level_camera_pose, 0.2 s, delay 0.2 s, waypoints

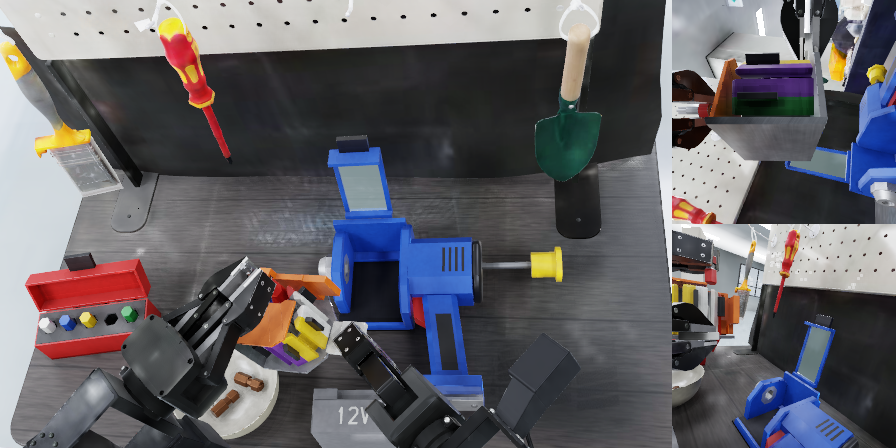R -116 691 292, -57 17 80, 27 96 -2, 7. L -197 611 324, 71 -14 69, -66 22 72, 13. Camera 856, -16 84 52, 98 19 0
R471673323443517580527596498007 L451653331571486569434522572013

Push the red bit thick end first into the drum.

R471673323443517580527596498000 L452657331571487570434522571000
